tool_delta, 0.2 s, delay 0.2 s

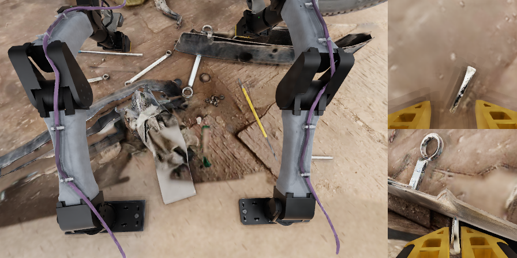R 177 494 549, -44 81 40, 90 38 22, 6. L -278 568 550, 15 87 46, 98 -8 -16, 36. Camera 584, 2 94 33, 100 -2 0

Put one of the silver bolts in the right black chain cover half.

R494503503498497500494 L497507510501501501501
